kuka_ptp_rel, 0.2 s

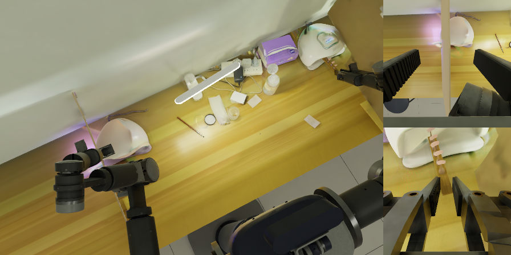R joints 29 42 -80 -98 33 22 108, 471 -683 63, 56 -15 -81, -22 -98 3, 19. L joints 0 105 63 100 75 -148 -112, 462 384 423, 30 2 -95, -1 -100 -2, 75. Camera 133 202 1429, 27 -12 -95, -43 -90 -1

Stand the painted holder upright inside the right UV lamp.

R: PTP_REL {A1 -8.62, A2 0.16, A3 6.83, A4 7.77, A5 -7.45, A6 0.22, A7 8.50}
R: GRIP(7.1)
